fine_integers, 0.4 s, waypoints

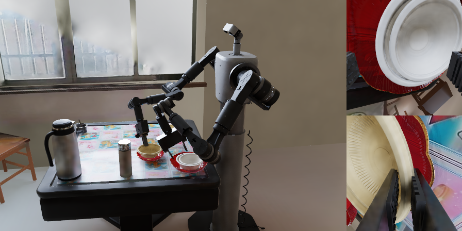R 555 41 56, -18 51 -84, 28 -79 -54, 11. L 376 277 109, -42 -5 -91, -89 -17 42, 80. Camera 567 1775 878, -10 -93 -34, -99 11 0
55454,4128,5577,-25416,-4355,1301,1051,37602,27673,10861,21467,-17870,-4172,8000

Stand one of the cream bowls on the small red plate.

55319,4072,4908,-25446,-4314,1351,955,37597,27677,10844,21471,-17868,-4174,8000
